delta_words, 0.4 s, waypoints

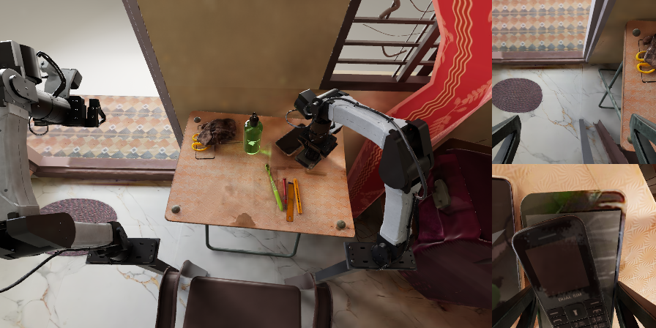R 257 768 476, 14 99 1, 71 -9 -70, 70. L -412 527 422, -1 87 49, 100 1 -1, 98. Camera 835, 1 88 48, 100 -2 0

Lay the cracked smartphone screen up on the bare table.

R right 25 down 9 near 21 tipaway 4 ccw 17 tipleft 3 close 11
